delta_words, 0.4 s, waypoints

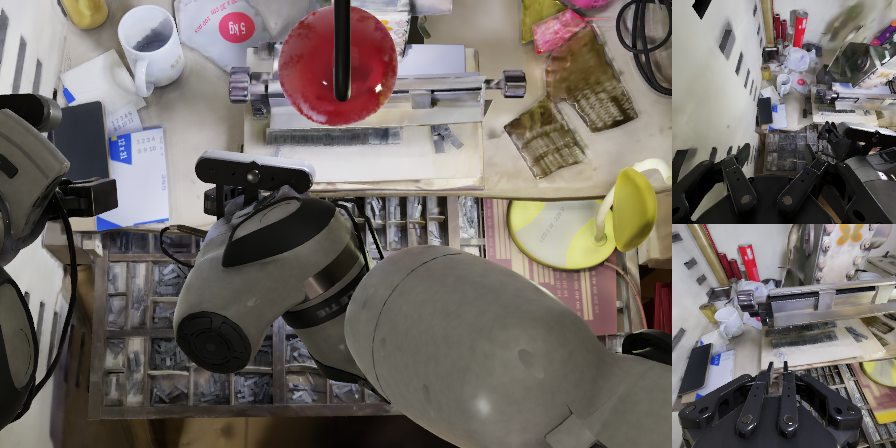R -81 964 375, 7 70 71, 99 2 -12, 20. L -276 763 287, 2 88 47, 100 -3 3, 89. Camera 1153, 0 95 31, 100 0 0

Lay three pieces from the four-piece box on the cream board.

R right 7 up 4 near 8 tipnear 1 tipright 1 open 1 L right 0
